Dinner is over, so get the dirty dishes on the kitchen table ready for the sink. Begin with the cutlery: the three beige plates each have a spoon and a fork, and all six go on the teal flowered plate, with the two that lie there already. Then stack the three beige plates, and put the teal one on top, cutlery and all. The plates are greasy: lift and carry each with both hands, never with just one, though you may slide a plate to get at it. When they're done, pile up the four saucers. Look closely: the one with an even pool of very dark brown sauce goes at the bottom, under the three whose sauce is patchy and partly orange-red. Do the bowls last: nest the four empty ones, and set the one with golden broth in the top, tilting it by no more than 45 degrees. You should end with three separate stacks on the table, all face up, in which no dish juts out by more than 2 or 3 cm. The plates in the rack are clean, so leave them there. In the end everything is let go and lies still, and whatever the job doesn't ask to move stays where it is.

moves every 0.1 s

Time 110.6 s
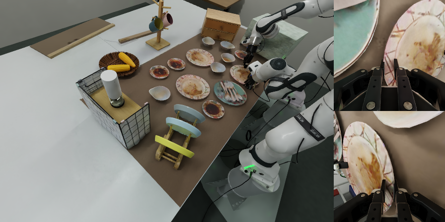C554 R676678495481574435521567571017e756548477 L662678446514587548525450583019e650547339

R500484500500500500491 L501487501
R500469499500500500491 L502472501
R492446495500501500492 L492449498499502500490
R485428488500503500490 L483431492500503501490
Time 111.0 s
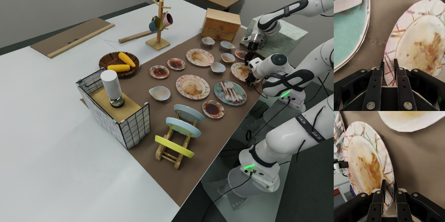C554 R676671497481574436522567571016e758547475 L662671448516587547525450583019e651546333

R465437474500507500490 L457438481500506501490
R449452463500510500490 L436453472500509502490
R436475455499513500490 L419475466500512502490
R429493453499514500490 L410490465499514502490
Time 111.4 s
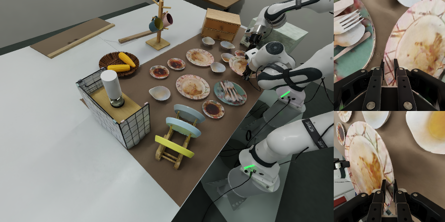C554 R663655489475575438528567569016e764545468 L644657442521586546533449579019e653544316

R426503454499515500490 L407498468499514502490
R426506456499515500490 L407501471499514502490
R425507459499515500490 L407502474499514502490
R424507461499516500490 L406501477499514502490
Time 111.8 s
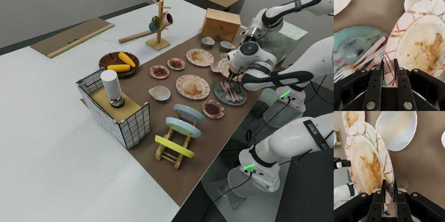C554 R643654476466574442538567564015e758546467 L617656432527586544545448573019e648544315

R423509463499516500490 L405502480499515502490
R422510464499517499490 L404503482498515502490
R421512464499517499490 L404505484498515502490
R420513464499518499490 L403506484497516502490
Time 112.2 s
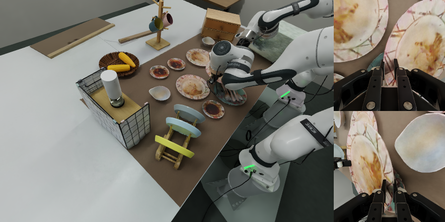C554 R625653465459574447545567559015e751548467 L593655425533585541553447566019e641544320

R419514464499518499490 L402506485497516503490
R418515463499518499490 L401507485496516503490
R417516463499518499490 L402507485496516503490
R417517463499518499490 L402508485496516502490
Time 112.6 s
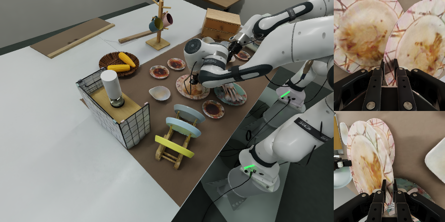C554 R601652452450574455554567550015e738553467 L564655418538585536564447555019e626547331

R428524469499515499490 L416516489496514502490
R438532474499513499490 L430523492495512502490
R457543485499509499490 L453534497495508502490
R471549492500507499490 L470540500495505502490
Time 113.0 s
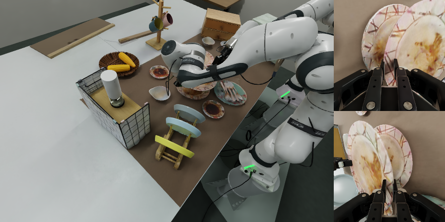C554 R586657445446574459559568544014e726560466 L546660415542585533569447548019e613554340

R482551497500504499490 L483542502495503502490
R487550498500504500490 L489541502496502503490
R490543499500503501490 L492533503497501503490
R491537500 L494527503497501503490
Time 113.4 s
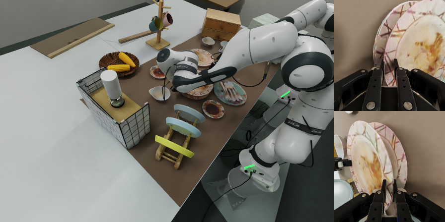C554 R585667444446574460561567542014e720565467 L543670414543585530570447548019e608558344

R492527501 L495517503498500503490
R492520502 L496510504498500503490
R493515502 L496506504498500503490
R493514502 L497504504498500503490
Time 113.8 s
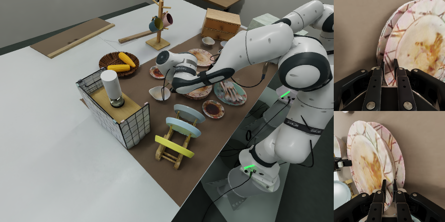C554 R584670444446574460561567542014e718567467 L543673414543585530570448548019e607559345

R494514501 L497505503498500503490
R494514501 L498505503498500503490
R495514501 L499505502498500502490
R496511500 L500503502
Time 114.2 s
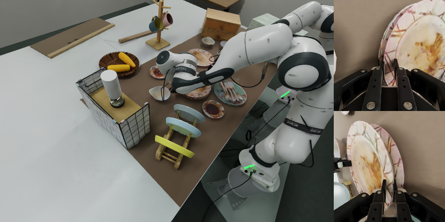C554 R583671444445574460560568542014e717568468 L542673415542586530571449548019e607559345

R498508499 L502501501
R498504499 L503498500
L504497500
L504497500
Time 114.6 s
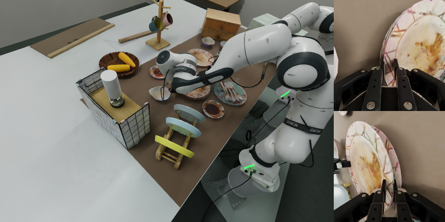C554 R583673445445574461561568542015e716569468 L541674415540587529572450548019e607560346

L505497500
L505497500
L505497500
L505497500
L505497500
L505497500
L505497500
L505497499
R500500498500500499516 L505497499499500499514
R500500498500500499516 L505497499499500499511
R502500499500500499516 L503497498499500499511
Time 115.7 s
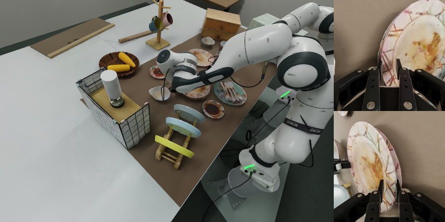C554 R582673445444573461561568541028e716569468 L542674416541587529572450548030e607559346

R506500501501500499506 L499499495
R510499503 L493501490
R514499505 L490501488
R518489508 L486489486
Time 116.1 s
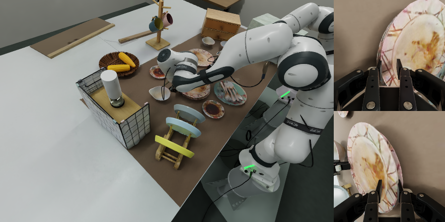C554 R582673445444573461561568540031e716569468 L542673416541587528572451548030e608559346

R523478510 L483477484
R527466515 L483465488
R531457518 L485457493
R537464538500496498500 L497467519499497500500
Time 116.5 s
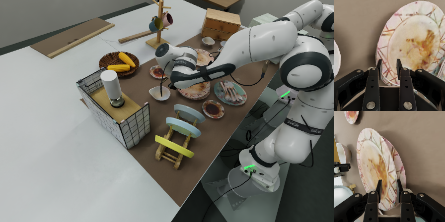C554 R582666449442572462560569540031e719566469 L540665416541587528572450548030e608558345

R543476559500494497500 L508481544499495500500
R547489577500493497500 L517495565499494500500
R549497586500492497500 L521504578499494500500
R548500585500492498500 L517508584500493500500
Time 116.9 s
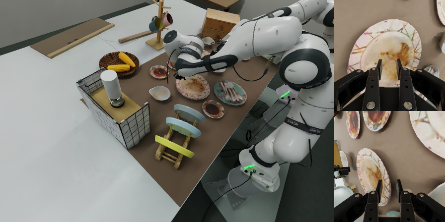C554 R587662468443572461559569541031e725562474 L547660431541587528571451550030e611558348

R547499580499492499500 L513510586501492500500
R545497576499492499500 L509510586501491500500
R543495574499492499500 L508509586501491500500
R540493574499492500500 L507508588501491500500
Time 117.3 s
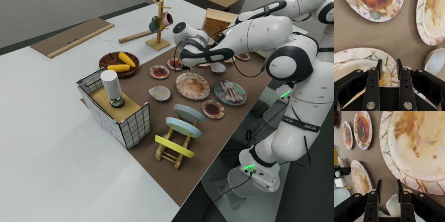C554 R597663498444571457557570543031e729562484 L559662460539587529569451554030e611565359

R538494575500492500500 L507508589502491500500
R536496576500491499500 L506510589502492500500
R533499577499491499500 L506513589502492500500
R529508573499491499500 L499523570502493500500
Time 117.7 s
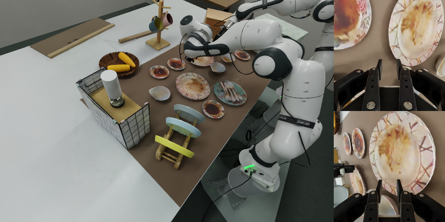C554 R605661523445570455554571545031e731564493 L568663484538587531566451557030e611574369

R526516569499492499500 L493534551502494500500
R518529544499493498500 L485530529501495500500
R510537522499493498500 L479521515501496500500
R506529503500494497500 L478509508502496500500
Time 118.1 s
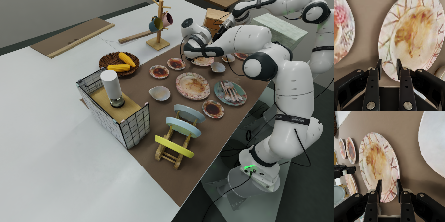C554 R608668539445569453552572546031e729571501 L571670494537587531565451559030e610583376

R505517495500494497500 L479502504502496500500
R507504494501495497500 L480501502502497500500
R509497495501496498500 L481502501502497500500
R511496495501496498500 L484503500502497500500
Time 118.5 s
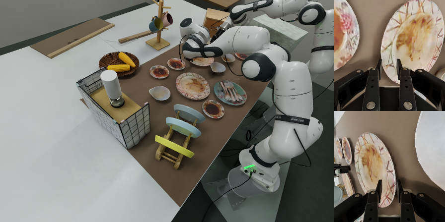C554 R607672539446569452551572546031e727574503 L567670494536587533564451559030e609584376

R512497495501496497500 L489504501
R512497495500497497500 L496503502
R510497496 L501501503
R508497498 L503499503
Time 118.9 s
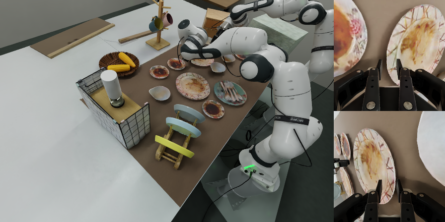C554 R608671538448570450550572548031e727574503 L565671494536587534562450560030e608585376

R507498499 L503499502
R505500498 L502499500
R504501498
R502501497
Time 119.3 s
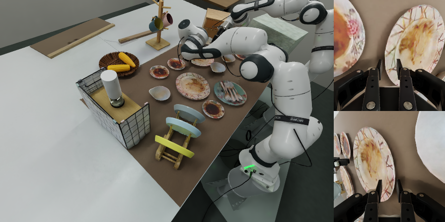C554 R609671538449570450551571548031e728573502 L565671495536587535563450560030e608585376

R501501498
hold
hold
hold
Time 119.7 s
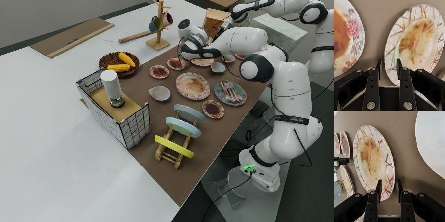C554 R610671537449570450552571548031e728572502 L565671495536587535563450559030e608585376

R499501502
R499501502
R499501501
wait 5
L500498499
R495507497 L503507502
